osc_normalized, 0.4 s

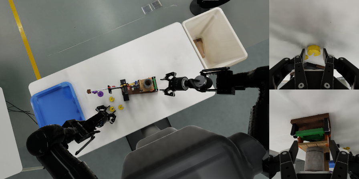R 301 -153 91, 28 54 -80, -91 42 -3, 62. L 262 205 17, 25 -43 -87, 87 50 0, 49. Camera 235 51 926, 11 -4 -99, -33 -94 0

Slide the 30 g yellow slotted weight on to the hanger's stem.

[0.000, 0.000, 0.000, 0.000, 0.000, 0.000, -0.42, 0.000, -0.002, 0.002, 0.000, 0.000, 0.000, -0.10]
